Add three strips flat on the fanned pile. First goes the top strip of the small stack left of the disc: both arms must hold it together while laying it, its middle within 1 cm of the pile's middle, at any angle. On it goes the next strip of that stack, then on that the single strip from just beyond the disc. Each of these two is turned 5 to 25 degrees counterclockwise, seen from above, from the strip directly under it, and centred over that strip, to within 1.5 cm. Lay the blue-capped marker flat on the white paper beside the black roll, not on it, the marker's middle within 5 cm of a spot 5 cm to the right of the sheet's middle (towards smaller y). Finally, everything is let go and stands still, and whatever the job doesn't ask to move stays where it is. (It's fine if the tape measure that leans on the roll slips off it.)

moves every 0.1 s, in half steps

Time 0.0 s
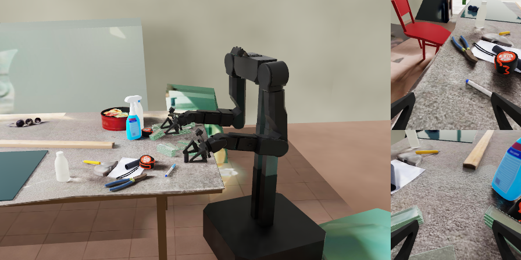C520 R454683742414540469466500594099e562677795 L491677636411534469467498594099e608678666

R507498494501486498500 L504500512501504498500
R509492488503474497500 L510502525502506494500
R512488491508462496495 L516496542503512492495
R516480485507450498495 L524496551503514491495
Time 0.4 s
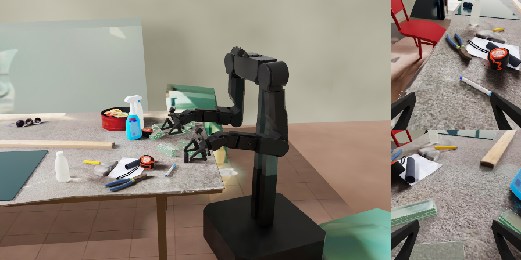C520 R458684738425543450445503584096e559675803 L492677641411537474472499596096e609678667

R518478481509446499493 L527500555503514491493
R513480483511448500500 L526498552503516492500
R507480481510448502494 L527498555503516491495
R507492481511450498500 L528500551502514490500
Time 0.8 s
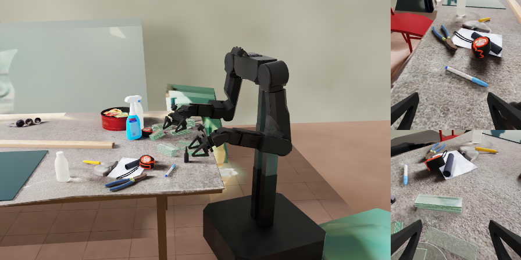C520 R465679732451546426417501555089e547668816 L496677651411544484481499598088e613677667

R507502486514450497495 L525498554503516491495
R508502484511450498500 L525500554503516491500
R505504485513450498494 L526502552501516492495
R505508485513450498500 L528506553500516489500
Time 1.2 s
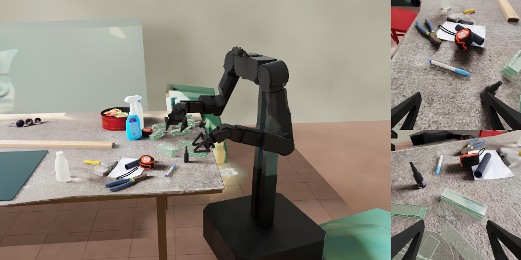C520 R471678726484550415402500518082e530660821 L499677662413549494492499600082e615677668

R504508484513450500494 L528508553500516487495
R502510488515452501500 L526506552502514490500
R505512487515452501495 L528506553501514492495
R505514487513452500500 L529510555500516489500
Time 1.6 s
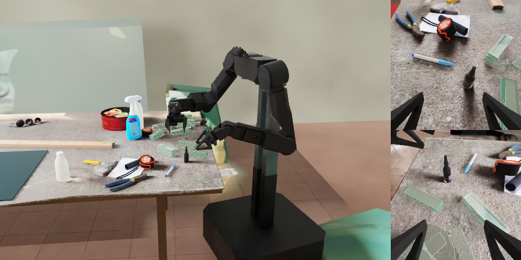C520 R477679721517556419402499479076e514653817 L503678672417555503503499600076e618677668

R504514484513452500494 L527512555498516489495
R503514480512454502500 L524510551500514489500
R507512470509452503494 L528514553500514489494
R510516467509450503500e428466423 L527516555500516489500
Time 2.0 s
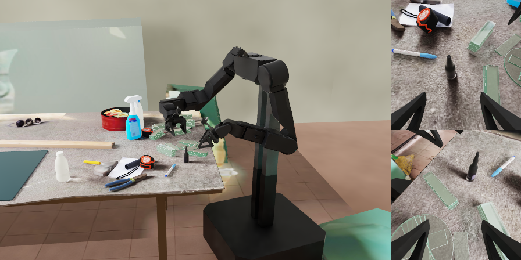C520 R481681718543562434417498444069e499646807 L507680682421561510513500599069e619676669

R509516469509452503495e408422437 L528516557500516489495
R507512475511450506500 L525516554499514491500
R509508482511446510494 L527518555498514489495
R517508476507446511500 L528520557498516489500
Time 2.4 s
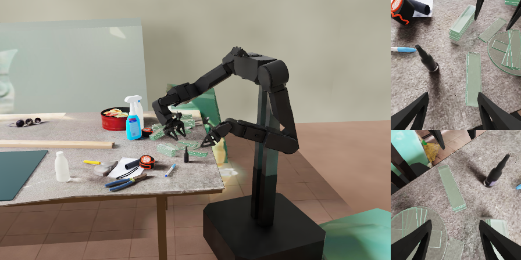C520 R483685714561565456441501419062e484630794 L511684691427567517524502597063e620676670

R531508467503446510500e437400411 L522514551499514491500
R524510481507452511500e451408414 L521514546501510492500
R504508495509468512500 L515512535502506494500
R499510497505478508500 L512510530502506494500
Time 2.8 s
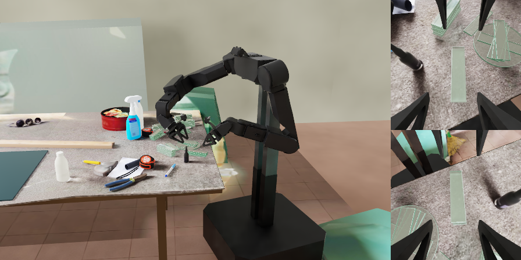C520 R489686710569568475466500406061e475617780 L514685698431569521531503595062e620676670

R497506497502490505500 L508508518502502494500
R491502501502498505500 L505504510
R485496499 L504502508
R485494499e495486496 L502502507
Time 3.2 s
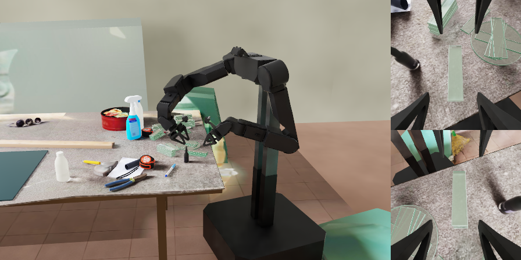C520 R490687709569569478469501405061e475616777 L515686699432570521532502595062e620676671

R487494500 L502502507
R482496504 L502504507
R486500503 L502502505
R493502502 L503504503
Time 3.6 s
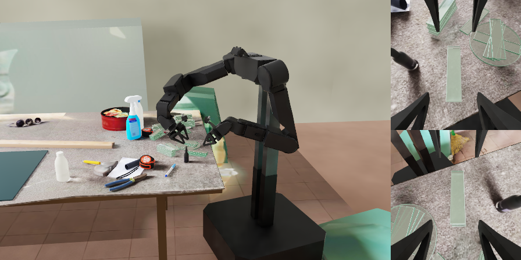C520 R489687709568570478469500405061e475614777 L515686700432570522532501595062e620676672

R496500501 L504504501
hold
hold
hold
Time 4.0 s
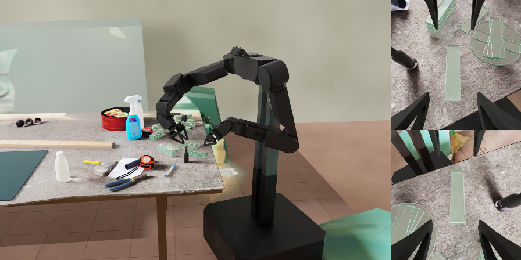C520 R488687709568570478469500405061e474614777 L515686700432570522532501595062e621676672

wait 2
R508510496 L496512501
R515518493 L493522502
R524528492 L491536501
R530530488499498496500e504518482 L489536500
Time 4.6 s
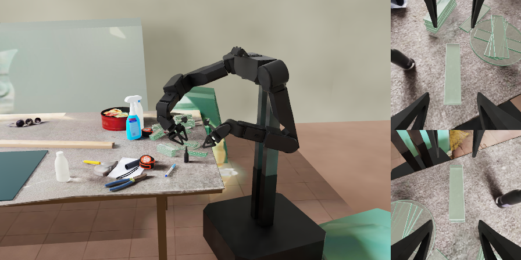C520 R488689709566571477468499405061e475615777 L514690700432570522532501595062e621676672

R537532486500498494500e504518478 L490532498
R526524493 L492518499
R517518495 L492514497
R513524498 L492514497
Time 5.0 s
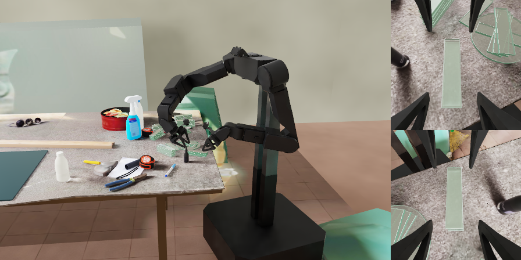C520 R490692707566571477468499405061e475616775 L513694701433570522532500595062e621676672

R517528500 L494516498
R520528499 L495516496
R520526499 L493516495
R517526500 L493516495
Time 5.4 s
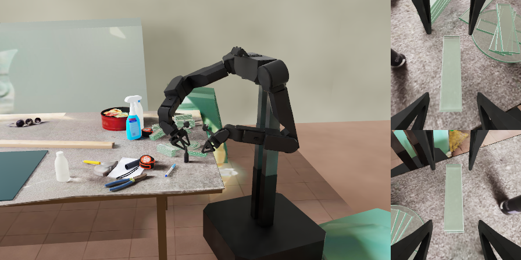C520 R491695706566571477468499405061e475617773 L513697701433570522532500595062e621676672

R517522500e503504486 L495512496
R516516502e500502489 L496506494
R513508500 L496500494
R506502496 L496498494
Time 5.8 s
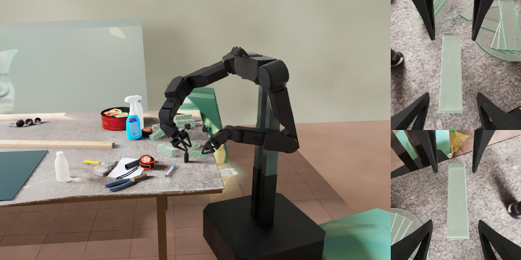C520 R493697707568570478468501405061e476618773 L513698701433571522532500595062e621676672

R506502496 L496498494
R506502496 L496498494
R506502496 L497500497
R504502499 L497500497
L497500497
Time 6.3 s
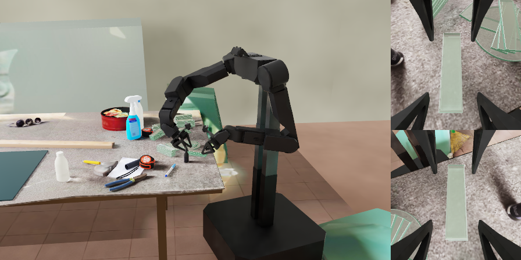C520 R493697707568570478469501405061e476618772 L513698701433571522532500595062e621676672

L497498497
hold
hold
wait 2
R500500500500500500460 L500500500500500500460
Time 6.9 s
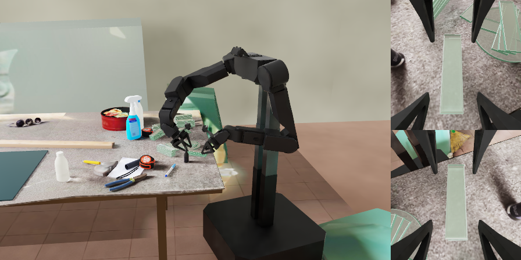C520 R493697707568570478469500405054e476618772 L512698701433570522532500595055e620676672

R500500500500500500460 L500500500500500500460
R500500500500500500470 L500500500500500500471
R500500500500498500490 L500500500500500500490
R500500500500500500490 L500500500500500500491
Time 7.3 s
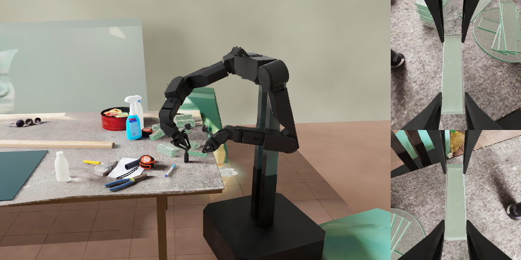C520 R493697707568570478469500405029e476618772 L512698701433570522532500595029e620676672

R500502500500500500490 L500500500500500500491
hold
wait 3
R501478503 L499478502
R500456506500504500490 L499458502500504500490
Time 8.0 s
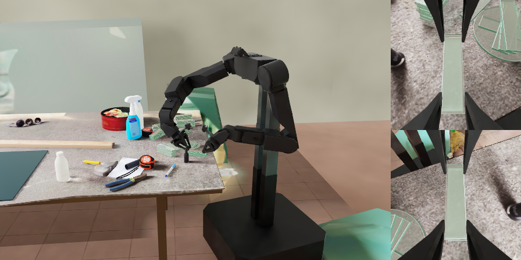C520 R494696707568570478468501405029e476618774 L513697701434572522532501595029e619676671

R497448525498516499490 L491448514501516503490
R489448541496528501490 L479446522502528505490
R488466549494534498490 L477464523501534504490
R499488549494534498490e519506599 L484488526499536502490
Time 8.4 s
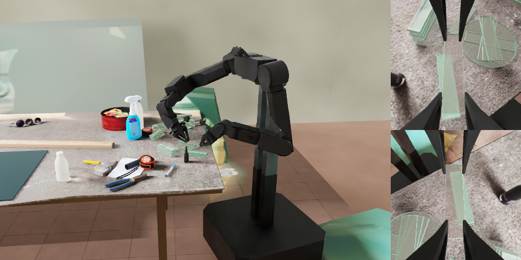C520 R491688713562570464450500413018e478619790 L509689704438570534549500587029e611677665

R502500552498532499500e521496589 L485498529499536502490
R500504564503528499500 L480502525498534499490
R501506562501532498500 L480504520498532499490
R500500500500500500500 L500500500500500500490
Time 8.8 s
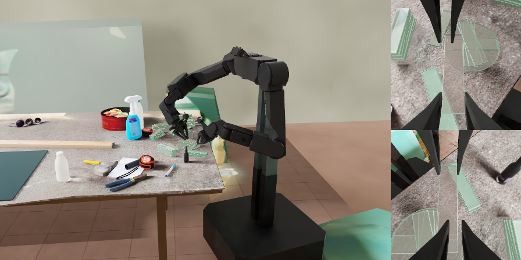C520 R490689722554571454435500424016e481618804 L505689709446571545566502576029e601677658

R500500500500500500500 L500500500500500500490
R496494475497506501500 L512498513503508499490
R497496508 L500494511502506501490
R491502518 L498496499
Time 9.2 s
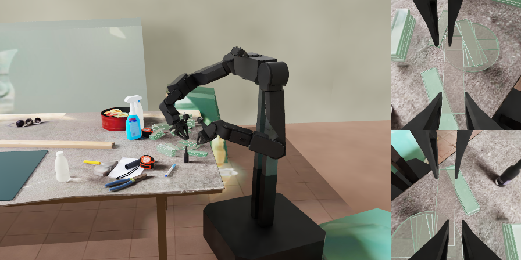C520 R490688719553570452434499425016e481619803 L506689710447571546567502574029e601677658

R494500511
R497500509
R497500509
R497500508
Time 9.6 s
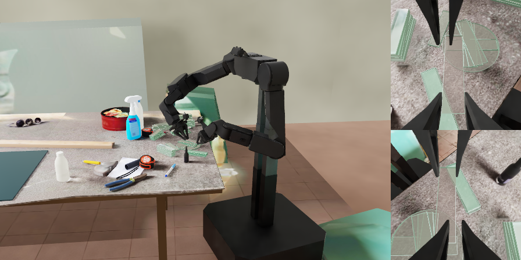C520 R490688720553570452434500425016e481619804 L506689710447571547567501574029e601677658

R499500504
hold
hold
hold
R500492500500498500540
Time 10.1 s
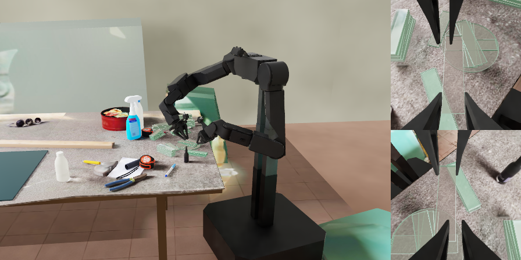C520 R490688720553570453434500425023e481619804 L506689710447571547567501574029e600677657

R500484500502498501540
R499488515500506500528 L496500505500508500490
R498490529498514499509 L492500510500514500490
R495498549500524500500 L481504512497522501490
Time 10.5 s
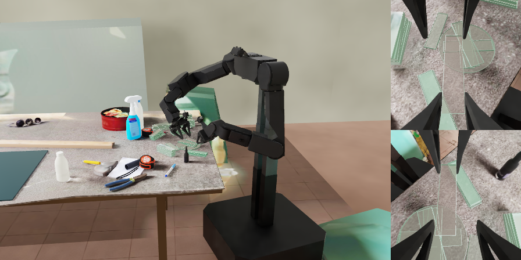C520 R488686724549572450429499430057e483617809 L506689711450570551572500570029e598677656

R503502556501528498500 L476504519497528501490
R517508557499528496500 L475508521496528499490
R519506554499528496500 L475508523498528499490
R515502546499528496500 L477508523498528499490
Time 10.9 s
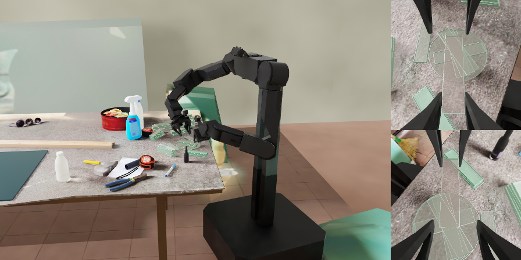C520 R488687735537572441416500446057e490615823 L502689716461570560584501554029e586675651

R512502538499528497500 L475508523498528499490
R513502535499526497500 L474506525496528499490
R515502535499526497500 L473506528498528499490
R514502533499528497500 L472506530498530499490
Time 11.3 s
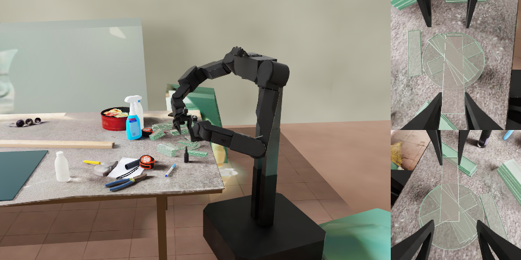C520 R487687742523572434406499465057e497613833 L499690719474571565593501536029e574671648

R514504533499526496500 L472504537501530498490
R517504519499514496500 L478500530500518500490
R512510513499510496500 L484504526500512500490
R506514507497512497500 L491510524502514501490
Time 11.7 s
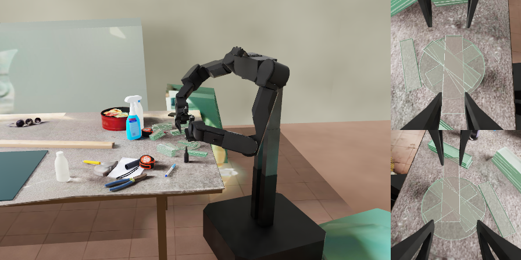C520 R488688746516571432403499476057e501611838 L496691722483571568597501524029e565668647

R509518512499514496500 L487512525501514498490
R510518514501512496500 L482506521500510500490
R511510506499506497500 L487502523500508500490
R510512502 L493502519
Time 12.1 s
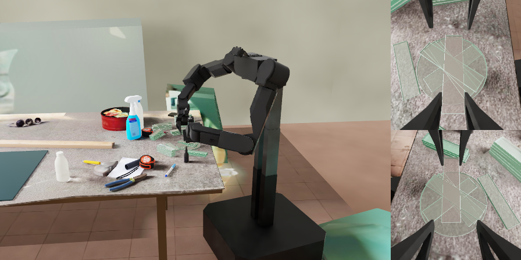C520 R488691748512571431402500482057e503612839 L494693724487571569598500519029e561666648

R507516498 L496498516
R505514498 L495494513
R505516498 L495494513
R504516499 L495494513
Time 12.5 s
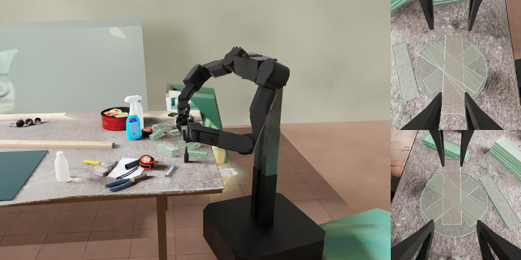C520 R488691748512571431402499482057e503612839 L494693724488571569598500518029e560666648

R504516499 L496494511
R504514499 L498498506
R503514499
R503514499
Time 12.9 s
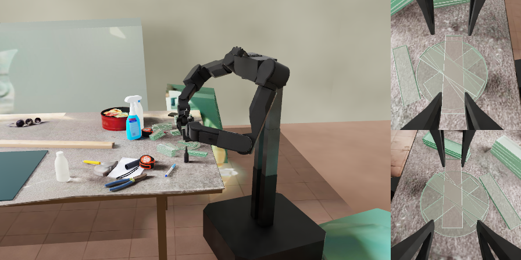C520 R489692748512571431402500482057e503612839 L494693725488571569598500517029e560666649

R503510499
R503506499
hold
hold
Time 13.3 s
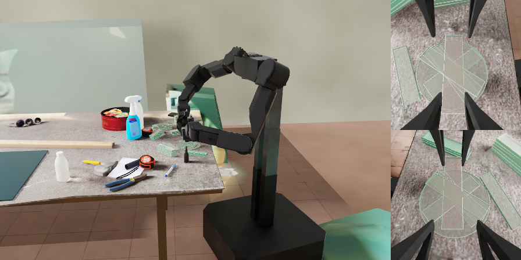C520 R489693748512571431402500483057e503613839 L494693725488571569598500517029e560666649

hold
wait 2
R502500494
R504500489
R510498484
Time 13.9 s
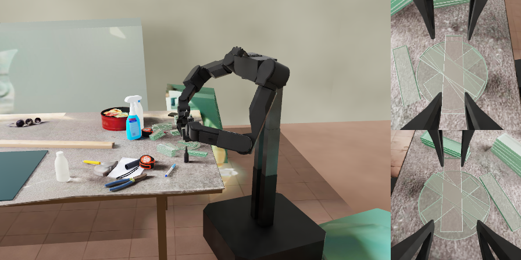C520 R488693747512571431401500483057e503614839 L494693726488571569598500517029e560666649

R513496483
R514496486
R513492488
R513490488
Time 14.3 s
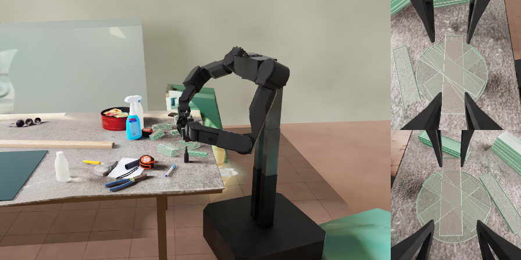C520 R489694746511572431401499484057e503614838 L494693726488571569598500517029e560666649

R512490491
R512490491
R512490491
R510492491
R507494494
